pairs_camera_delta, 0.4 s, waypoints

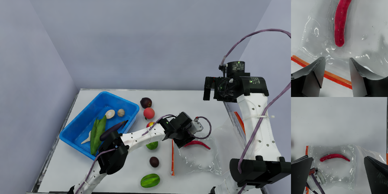R 330 4 708, 7 1 100, 100 7 -7, 89. L 204 242 834, 60 37 71, 33 70 -64, 45. Camera 864, -1 -66 -75

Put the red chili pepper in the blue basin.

R: grip=+1 | L: position x=+26 y=+6 z=+17 rotation rx=+1.5 ry=+4.2 rz=+0.2
